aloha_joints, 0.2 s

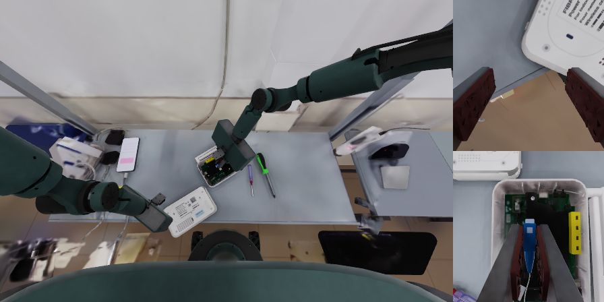R joints 23 101 124 63 -14 39 -97, 494 21 94, -25 38 -89, 84 54 -1, 7. L joints -73 109 67 -145 -32 4 -145, 324 230 64, -7 6 -100, -54 -84 -2, 49. Base. Head 0 66. Camera 305 -1 626, 41 0 -91, 0 -100 0
[-1.273, 1.899, 1.175, -2.538, -0.551, 0.078, -2.533, 0.57, 0.403, 1.757, 2.166, 1.097, -0.245, 0.674, -1.689, 0.09, 0.000, 0.000, 0.000, 0.000, 1.152]

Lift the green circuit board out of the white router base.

[-1.273, 1.899, 1.175, -2.538, -0.551, 0.078, -2.533, 0.56, 0.403, 1.757, 2.166, 1.097, -0.245, 0.674, -1.689, 0.00, 0.000, 0.000, 0.000, 0.000, 1.152]
